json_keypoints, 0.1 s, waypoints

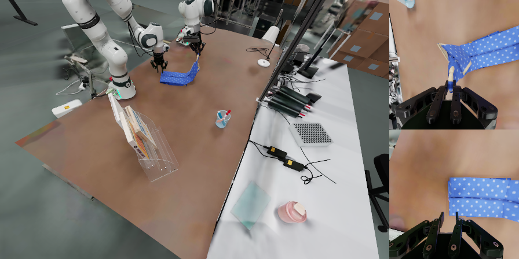R 134 -237 98, 0 0 -100, 88 47 1, 36. L 380 -33 239, 22 11 -97, -97 -10 -24, 12. Camera 857 -1154 869, -20 55 -81, 89 45 9
{"right": {"points": [133.4, -237.5, 218.0, 109.3, -250.0, 97.8, 158.5, -223.9, 98.2]}, "left": {"points": [352.9, -46.3, 355.2, 364.3, -34.6, 235.3, 395.2, -31.3, 242.8]}}

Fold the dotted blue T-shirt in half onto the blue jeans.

{"right": {"points": [132.8, -237.0, 217.9, 109.2, -249.9, 97.7, 158.0, -224.4, 98.0]}, "left": {"points": [350.8, -48.3, 356.2, 367.7, -36.2, 237.6, 387.1, -34.2, 242.3]}}
